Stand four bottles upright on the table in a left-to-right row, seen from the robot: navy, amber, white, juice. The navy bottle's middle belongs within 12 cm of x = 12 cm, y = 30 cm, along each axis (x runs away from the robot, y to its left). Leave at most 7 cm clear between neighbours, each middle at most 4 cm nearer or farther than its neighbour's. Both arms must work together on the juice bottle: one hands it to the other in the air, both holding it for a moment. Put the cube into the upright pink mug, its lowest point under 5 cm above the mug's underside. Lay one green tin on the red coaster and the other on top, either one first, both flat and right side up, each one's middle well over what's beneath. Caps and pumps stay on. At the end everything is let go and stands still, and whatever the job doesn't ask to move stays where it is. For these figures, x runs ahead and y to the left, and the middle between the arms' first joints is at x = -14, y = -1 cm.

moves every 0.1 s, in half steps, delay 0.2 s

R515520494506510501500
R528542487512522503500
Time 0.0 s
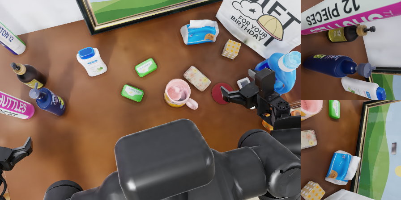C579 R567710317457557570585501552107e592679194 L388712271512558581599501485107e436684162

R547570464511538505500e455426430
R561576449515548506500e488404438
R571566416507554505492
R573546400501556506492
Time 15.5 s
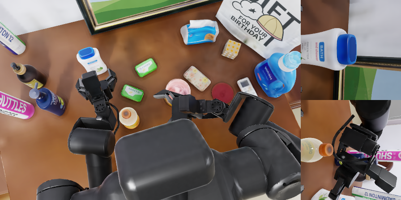C579 R498705285409542502502500600096e620682238 L447723326471550582594501533100e460710201

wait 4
L494508515
L488518531500498498500
L479530552500496498500
L474536563500494500500e462512560
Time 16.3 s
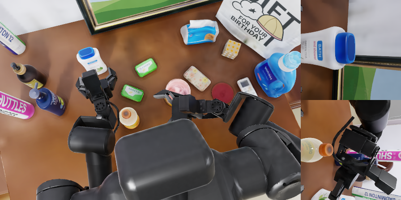C579 R498705285409542502502500600096e620682238 L446724328471550582594500533100e459710203

L470538565e452510560
L470536563
L478528546
L484520532
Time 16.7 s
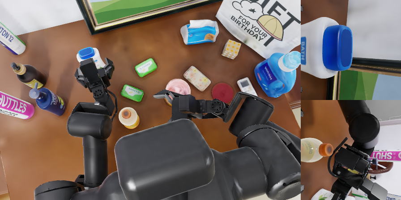C579 R498705285409542502502500600096e620682238 L442731340469550581593499536100e454712212

L490512517500500500460e468500516
L495504505500500500460e471500508
L496500501500500502460
L500500500500500500460
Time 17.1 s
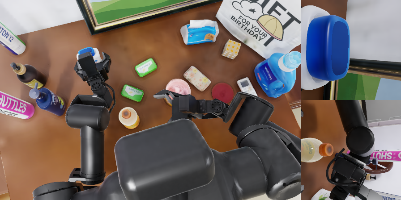C579 R498705285409542502502500600096e620682238 L440735345469550581593499536088e450712218

L500500500500500500460
L500500500500500500460
L501480492
L502460484
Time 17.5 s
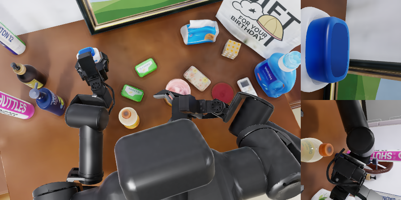C579 R498705285409542502502500600096e620682238 L440735345469550581593500536082e449712218

L500450484e474498497
L498456486e466498500
L497472494
L500482502
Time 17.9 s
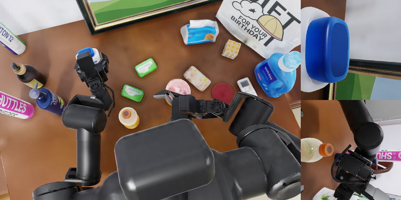C579 R498705285409542502502500600096e620682238 L441730343469551580593499536082e447712217

L500492502
L498494502
L498494502
L498494502
L498494502
L500496502
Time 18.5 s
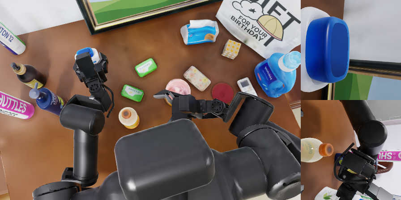C579 R498705285409542502502500600096e620682238 L440727342469551581593500536082e445711217

hold
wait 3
L503500478500502500490
L506502456500504500490
L512510421498508500490e460486418
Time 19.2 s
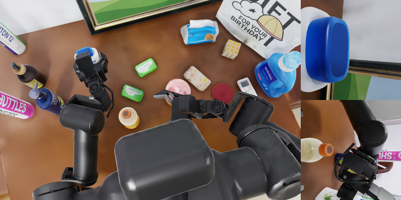C579 R498705285409542502502500600096e620682238 L440726341469550581593500536082e444711215

L515512397498512500490e449474393
L518514377498512502490
L523516368496512499490
L521518364496514499490
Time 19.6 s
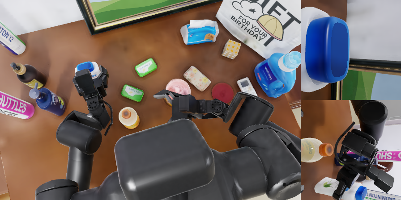C579 R498705285409542502502500600096e620682238 L442726326474549583595500530082e437707200

L519516363496514499490
L519518365496512499490
L521518368496512499490
L518528393494510499490
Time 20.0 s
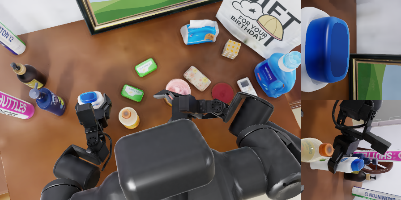C579 R498705285409542502502500600096e620682238 L446727301481548586598499522082e430693174

L513536417494508501490e494430449
L504536456e507470475
L501540480
L501524496498500500520
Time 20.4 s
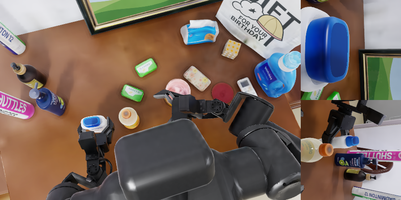C579 R498705285409542502502500600096e620682238 L449731283486549586599500516082e426677160

L502510498498500500520
L502504498498500500518
L501508494498500500507
L501508494
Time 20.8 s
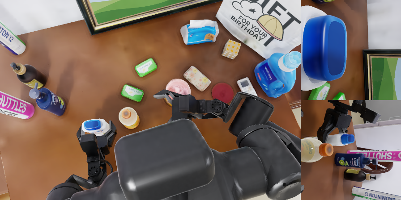C579 R498705285409542502502500600096e620682238 L449734282486549586599500516098e427677160

L501510494
L503508494
L501504496
L501502496
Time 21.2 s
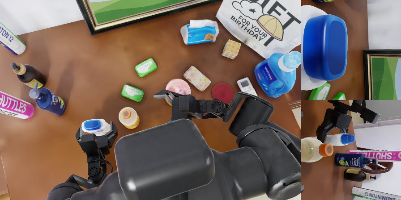C579 R498705285409542502502500600096e620682238 L449734282486549586599500516102e427677160

hold
hold
hold
hold
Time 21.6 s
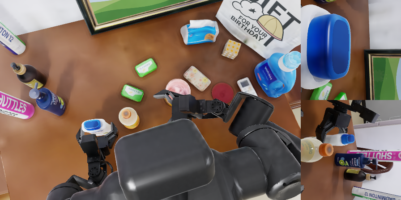C579 R498705285409542502502500600096e620682238 L449735281486550585599500516102e427676159

L503496478
L506492456
L505488426
L499484409496500499500
L456486422484498498500
L410486444476496497500
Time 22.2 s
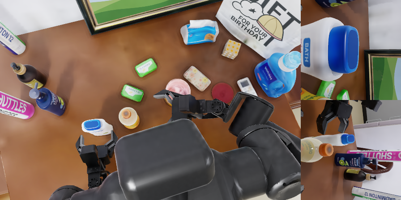C579 R498705285409542502502500600096e620682238 L450732272487549586599500516102e425667155

L385476487482496500500e466418496
L379478513486496500500e480448499
L385470552499488504488
L397468578509484507488
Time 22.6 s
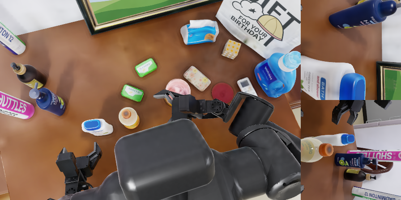C579 R498705285409542502502500600096e620682238 L434730263487561578598498518102e417651153

L422472593517476508489
L438478593521470509500
L467488572518476504500
L481494552512484503500
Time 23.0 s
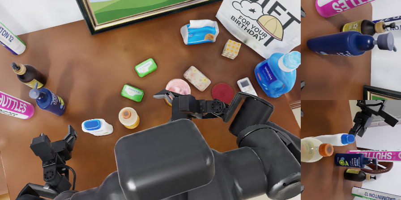C579 R498705285409542502502500600096e620682238 L414725277473556578595501533089e414658157

L491498527506492501500
L498498512
hold
hold
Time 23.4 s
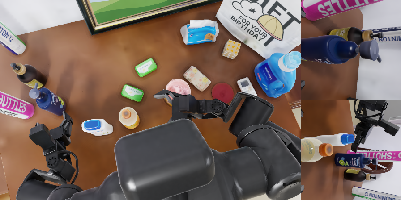C579 R498705285409542502502500600096e620682238 L411724285464550579591500541089e414670162

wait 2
L492508515
L486516530
L478526550
L472532563
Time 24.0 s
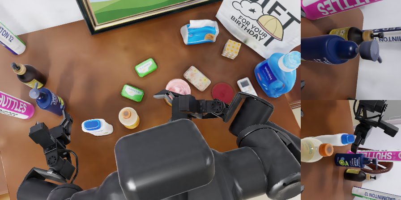C579 R498705285409542502502500600096e620682238 L410725287464551578591500542089e414672164

L469534567
L472532565
L480524548
L486516534e506530529
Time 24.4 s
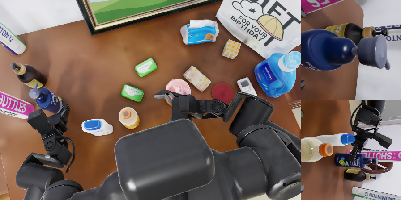C579 R498705285409542502502500600096e620682238 L404732299464551578591500542089e411681173

L494508517500500500460e508518513
L497502506500500500460
L500500502500500500460
L500502500500500500460
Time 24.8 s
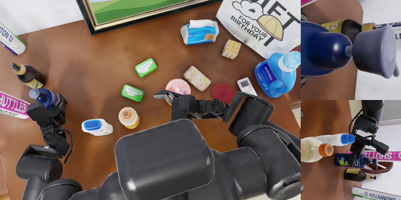C579 R498705285409542502502500600096e620682238 L402735304464550579591500542071e412686178

L500500500500500500460
L500502500500500502460
L497480492
L494460483
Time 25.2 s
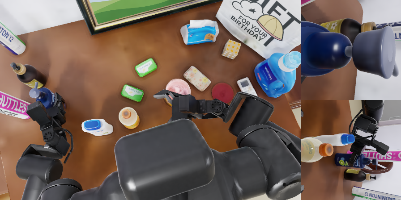C579 R498705285409542502502500600096e620682238 L402735304464550579591500542062e412686178

L492450483
L493450489
L497470496
L498482502
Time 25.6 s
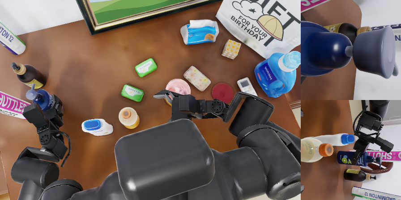C579 R498705285409542502502500600096e620682238 L402730301464551578591500542061e410682176

L498490504
L498488504
L498488504
L498490504
L498492502
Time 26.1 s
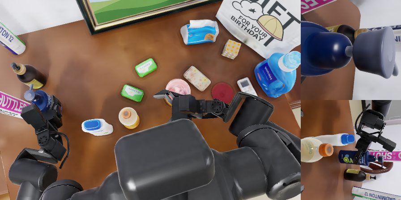C579 R498705285409542502502500600096e620682238 L401728300464551578591500542061e410681175

L498494502
L500496502
hold
hold
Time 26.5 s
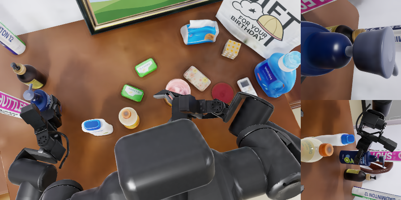C579 R498705285409542502502500600096e620682238 L401727301464551578591500542061e410680174

L495500479500508500490
L489504456500518500490
L478512417498532500490
L472518390496540499490
L462522368494544503490
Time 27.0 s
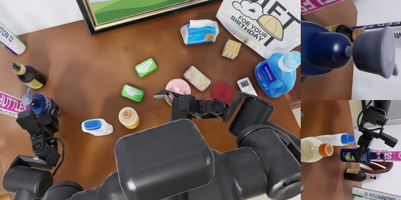C579 R498705285409542502502500600096e620682238 L401726296473549583595499532061e410673169

L461522364496544503490
L462528388496534503490e529454465
L469536413496524501490
L483534458498512500490
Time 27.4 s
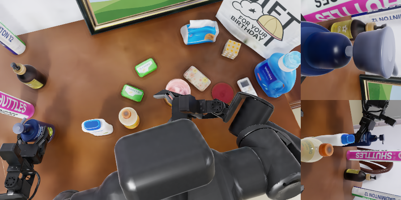C579 R498705285409542502502500600096e620682238 L397728276499548588600499501061e413656157

L490536483
L500522498500500498520
L500508500500498498520
L501506496498498500518
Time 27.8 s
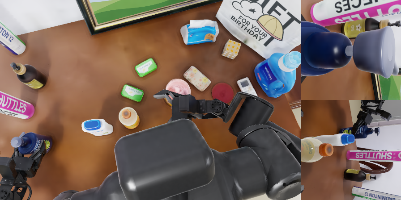C579 R498705285409542502502500600096e620682238 L393735265508550586600501490061e415655155

L501508494498500500506
L499510492
L499510492
L501506496
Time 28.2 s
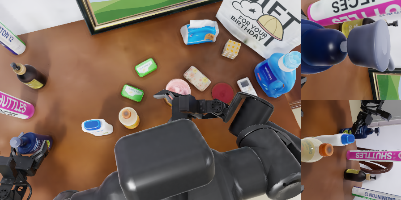C579 R498705285409542502502500600096e620682238 L393734266508549587600501490080e415656156

L500504498
hold
hold
hold
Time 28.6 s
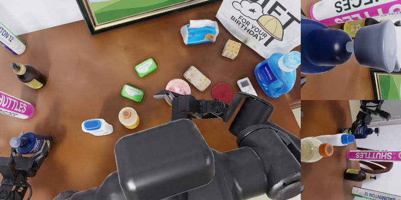C579 R498705285409542502502500600096e620682238 L393735265508550586600501490080e416656155

hold
L497494473
L495490447
L502480418504490501500
L514472403512484503500
L549468444527470508500
L578468492539456509500
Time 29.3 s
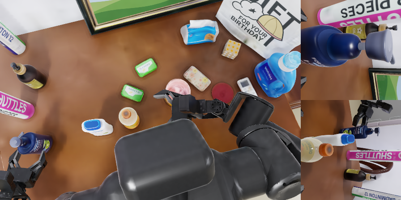C579 R498705285409542502502500600096e620682238 L394732255505546589600501494080e424653151

L595462528548452506500e648568495
L590460536548452506500
L570460571538454503500
L549460605528452500500e587584547
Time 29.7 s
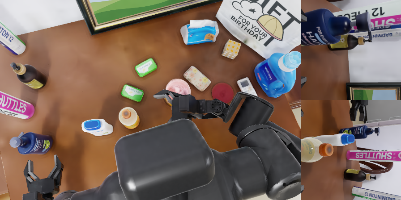C579 R498705285409542502502500600096e620682238 L408725252475521594597506525080e450661147

L511456632515464496507e526580546
L488464640501480490507
L464464639491488491508
L452466637487490490505
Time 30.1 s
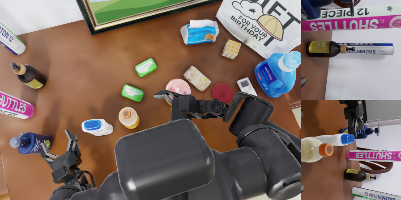C579 R498705285409542502502500600096e620682238 L414720273448510585585501552084e465677156

L445468634485492488506e415606596
L438470635485492488505e398606624
L436480635483490488507
L433490633482482486505
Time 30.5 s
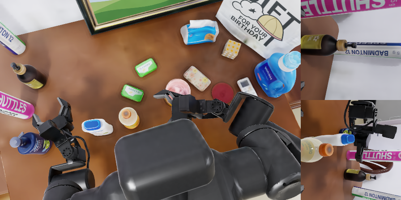C579 R498705285409542502502500600096e620682238 L406718299444528578581499558091e457696173

L442528589484466484500e484554661
L454560549488456484500e509526620
L480574514487466488500
L492554501493474491500
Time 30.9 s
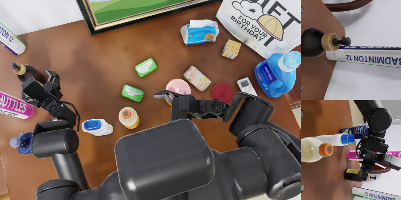C579 R498705285409542502502500600096e620682238 L394723319435544562569500572097e449710203

L495528495499486496500e497500508
L496508498e484500496
L494498497
L499502496
